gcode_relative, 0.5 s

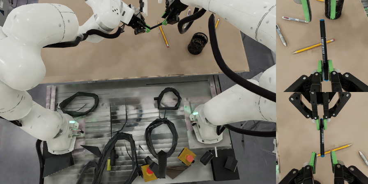R 433 -182 189, 1 42 -91, 100 -3 0, 29. L 433 -100 121, -3 -70 -72, -100 4 0, 10. Camera -153 -11 971, 28 -2 -96, -7 -100 0

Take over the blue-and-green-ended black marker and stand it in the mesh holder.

T1 G91 G1 X-1.5 Y5.2 Z-14.7 A0.0 B0.0 C0.0 S28.3
T2 G91 G1 X0.1 Y0.2 Z-0.3 A0.0 B0.0 C0.0 S0.0
